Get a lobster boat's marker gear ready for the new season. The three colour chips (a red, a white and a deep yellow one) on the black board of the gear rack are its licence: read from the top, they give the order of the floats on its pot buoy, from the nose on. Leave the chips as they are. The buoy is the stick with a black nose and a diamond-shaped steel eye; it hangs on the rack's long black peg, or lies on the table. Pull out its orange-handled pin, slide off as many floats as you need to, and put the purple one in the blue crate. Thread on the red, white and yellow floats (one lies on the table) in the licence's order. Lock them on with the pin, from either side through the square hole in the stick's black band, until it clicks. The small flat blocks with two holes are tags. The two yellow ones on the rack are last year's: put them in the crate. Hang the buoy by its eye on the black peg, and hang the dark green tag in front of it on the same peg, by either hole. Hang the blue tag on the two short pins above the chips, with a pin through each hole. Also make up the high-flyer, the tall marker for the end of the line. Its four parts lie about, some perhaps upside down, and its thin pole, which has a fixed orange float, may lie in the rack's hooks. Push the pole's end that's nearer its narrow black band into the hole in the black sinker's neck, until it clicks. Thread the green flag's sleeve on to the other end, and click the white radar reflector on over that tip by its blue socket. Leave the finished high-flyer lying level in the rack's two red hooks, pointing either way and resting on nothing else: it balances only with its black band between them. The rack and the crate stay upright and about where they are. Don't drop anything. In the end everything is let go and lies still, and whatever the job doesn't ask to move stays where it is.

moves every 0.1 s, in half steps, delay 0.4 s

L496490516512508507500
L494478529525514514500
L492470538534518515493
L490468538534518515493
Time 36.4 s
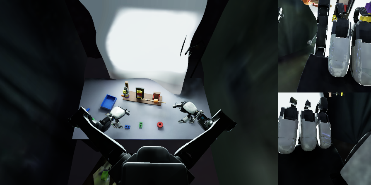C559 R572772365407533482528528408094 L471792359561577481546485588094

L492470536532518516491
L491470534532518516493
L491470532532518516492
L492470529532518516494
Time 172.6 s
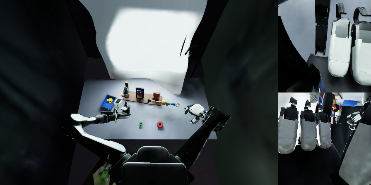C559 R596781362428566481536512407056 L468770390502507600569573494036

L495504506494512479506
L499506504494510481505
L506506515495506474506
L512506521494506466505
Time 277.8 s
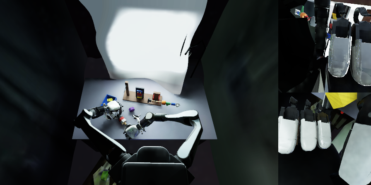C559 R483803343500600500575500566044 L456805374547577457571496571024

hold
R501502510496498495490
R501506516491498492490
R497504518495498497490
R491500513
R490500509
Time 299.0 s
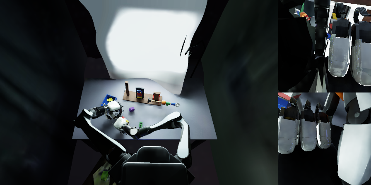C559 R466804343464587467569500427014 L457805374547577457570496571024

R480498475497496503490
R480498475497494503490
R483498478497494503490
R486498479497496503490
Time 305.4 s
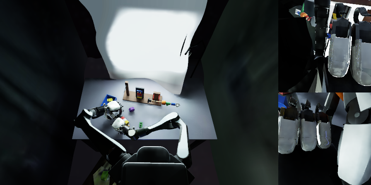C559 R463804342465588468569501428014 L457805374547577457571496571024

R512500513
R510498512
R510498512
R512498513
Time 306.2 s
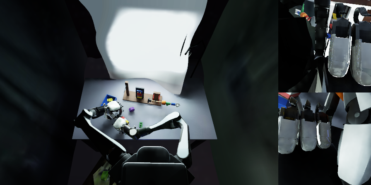C559 R466804343467588467570500429014 L457805374547577457571496571024

R508500514
R508500512
R508500512
R508500512
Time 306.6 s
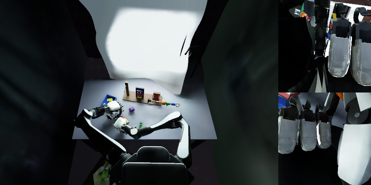C559 R467804343466588466571500430014 L457805374547577457570496571024

R508500512
R507500510
R505500509
R504500507
R504500507
R502500508
R502500506
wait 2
R495500497
R490500493
R485500486
R485500486
R484500482
R481500478
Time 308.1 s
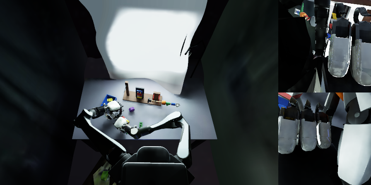C559 R467804344466588467570500429014 L457805374548577457570496571024

R478500475
R477500471497496503490
R481498470495496504490
R483498472495494504490
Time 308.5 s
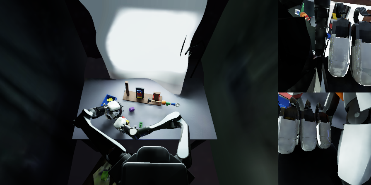C559 R467804344467589469569500427014 L457805374547577457571496571024

R484500473495494504490
R484500473495494504490
R486500473495494504490
R486500473495494504490
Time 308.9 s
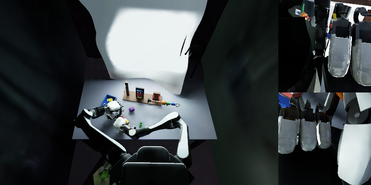C559 R466804344467590470568501426014 L457805374547577457571496570024

R488500479495494504490
R491500484497496503490
R495500491
R498500494
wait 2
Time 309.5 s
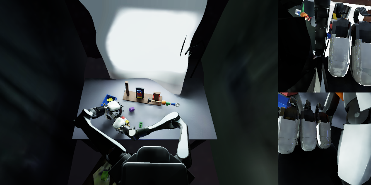C559 R465804343466589469569501427014 L457805374547577457571496571024

hold
hold
hold
R502504499498496501490
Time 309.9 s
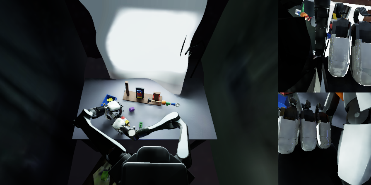C559 R464804342466589469569501428014 L457805374547577457571496571024

R504510499498494501490
R510508505
R517504514
R516500518
R513500515
R510500514
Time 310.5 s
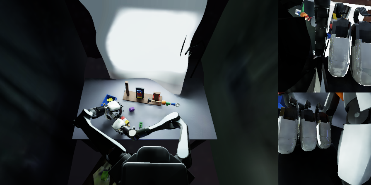C559 R464805341467588467571500430014 L457805374547577457571496571024

R510498514
R510498514
R513500515
R510500514
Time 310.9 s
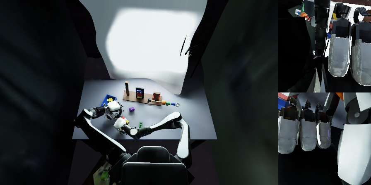C559 R467805343467588467571500430014 L457805374547577457571496571024

R508500512
R507500510
R507500510
R505498511
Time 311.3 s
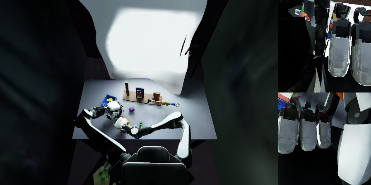C559 R467805343466587465572500431014 L457805374547577457570496571024

R505498511
R505500511
R505500509
R504500505
R504500505
R502500506
R501500504
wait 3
R494500495
R491500490
R486500487
R488500487
R485500484
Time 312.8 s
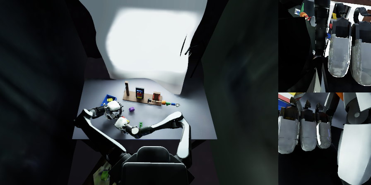C559 R468805344467588465572500430014 L457805374548577457570496571024

R482498480
R481498476
R481500476
R483500476497494503490
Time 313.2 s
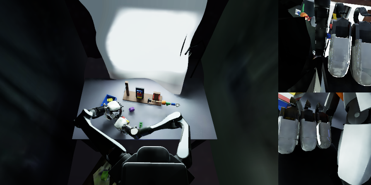C559 R468806344467588467571500429014 L457805374547577457571496571024

R485500477497496503490
R488500479495496504490
R488500479495496504490
R490502480494496502490
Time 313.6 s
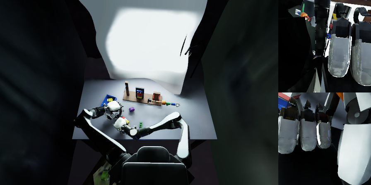C559 R466805343467589468570501429014 L457805374547577457571496571024

R490502480494496502490
R491500484497496503490
R495500489
R498500494
hold
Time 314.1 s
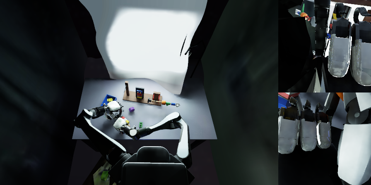C559 R466805343467589469571501429014 L457805374547577457571496571024

hold
R506496500499500498490
R511490503501500496490
R512488505
R512488511
R513492515
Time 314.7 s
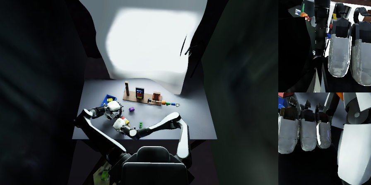C559 R465805342467589467571501430014 L457805374547577457571496571024

R513496515
R513498515
R513496515
R510498514
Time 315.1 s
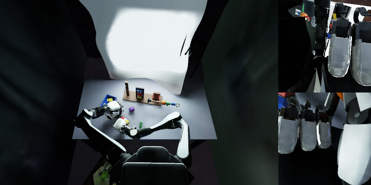C559 R467804342468589467572500430014 L457805374547577457571496571024

R508498512
R505498511
R505498511
R505498511
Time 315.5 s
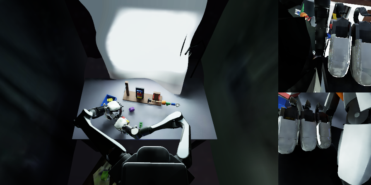C559 R468804343468588466572499431014 L457805374547577457571496571024

R505498511
R505498509
R504498507
R504498507
R504500505
R504500505
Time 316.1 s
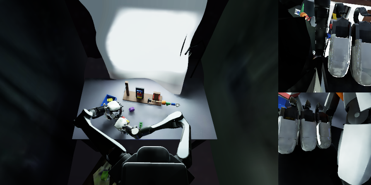C559 R468804343468588466572499431014 L457805374548577457570496571024

R504500505
R503500503
hold
R501500504
hold
R494500495
R491500490
R488502487
R488502487
R485502484
R482500480
R478500475
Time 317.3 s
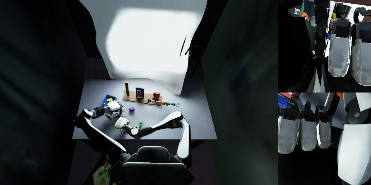C559 R469803343468589467571500430014 L457805374548577457570496571024

R480502473496494501490
R482502474496494501490
R484500475495496504490
R484500475495496504490
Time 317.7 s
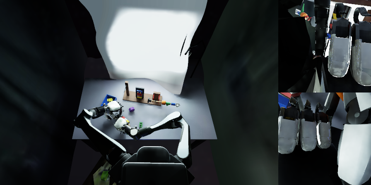C559 R468804343469590469570500429014 L457805374547577457571496571024

R485500477495494504490
R484500475493494504490
R488500481495496504490
R495500489
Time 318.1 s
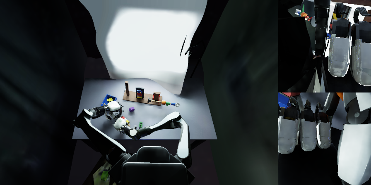C559 R468804343470590470570500429014 L457805374547577457571496570024

R498500494
R499500498
hold
hold
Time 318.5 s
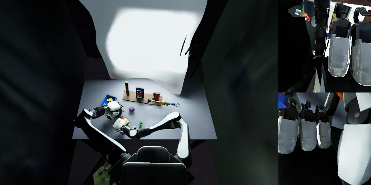C559 R466803341469590468571500430014 L457805374547577457571496570024

hold
R501506498
R501514498499498498490
R507512502
R509506510
R512500513
R515500516
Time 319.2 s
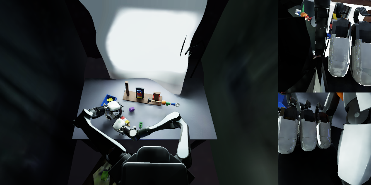C559 R466804341468589467572500430014 L457805374547577457571496571024

R513500515
R512500513
R512500511
R512500513
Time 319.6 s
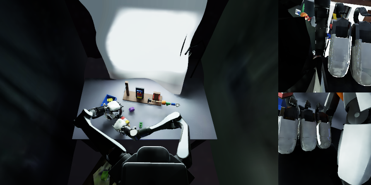C559 R467805341469589466572499431014 L457805374547577457571496571024

R510500512
R507500510
R505498509
R504498507
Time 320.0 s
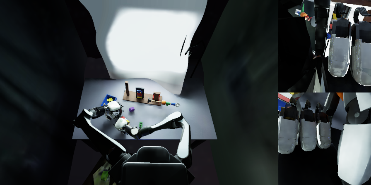C559 R469805343469589466573499431014 L457805374547577457571496571024

R504498507
R505498509
R504498507
R504498507
R504500505
R502500506
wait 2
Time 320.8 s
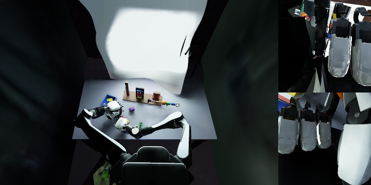C559 R469805343469589465573498432014 L457805374547577457570496571024

R494500495
R491500490
R488500487
R488500487
R485502484
R484502482
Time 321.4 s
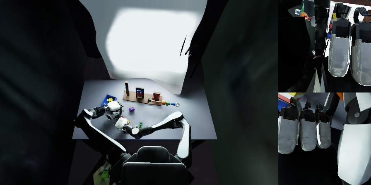C559 R469805343469589466573499431014 L457805374547577457571496571024

R481502476
R482502474
R485502477
R491504482
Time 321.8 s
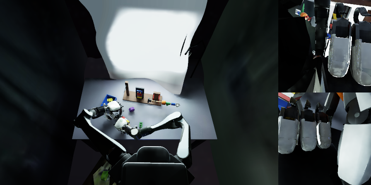C559 R469805343470590468572499430014 L457805374547577457571496571024

R494504485
R494504487
R495502489
R496502493
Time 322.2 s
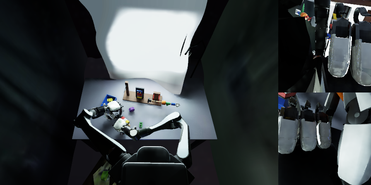C559 R467805342470590468572500430014 L457805374547577457571496571024

R496502495
R499500496
hold
hold
R497494503503500497490
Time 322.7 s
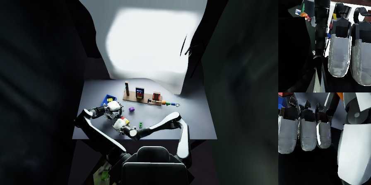C559 R466805341469590468572500431014 L457805374547577457571496571024

R493488506505500494490
R496490507
R501492512
R508496514
R511496518
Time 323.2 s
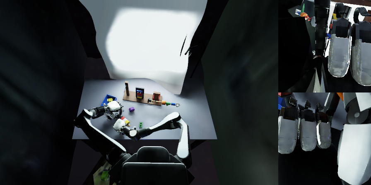C559 R466805340471590468573499431014 L457805374547577457571496571024

R508496514
R508496512
R508496512
R511496516
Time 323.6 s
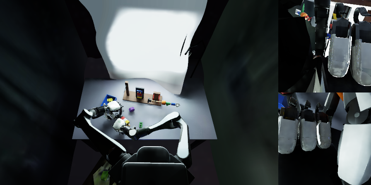C559 R467804342472590468572499431014 L457805374547577457571496571024

R513496517
R511498516
R510498514
R508498512
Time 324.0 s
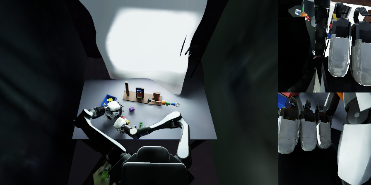C559 R468804343472590468573498432014 L457805374547577457571496571024

R508498512
R508498512
R507498510
R505498511
